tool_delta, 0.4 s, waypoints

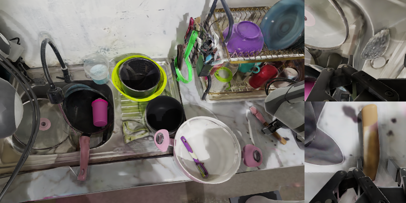R 567 798 284, -1 100 1, -82 0 -57, 49. L -507 765 499, 12 99 5, -49 1 87, 82. Camera 809, 5 89 45, 100 -6 0

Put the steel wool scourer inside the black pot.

R500499503500500500499 L500500500500500500501
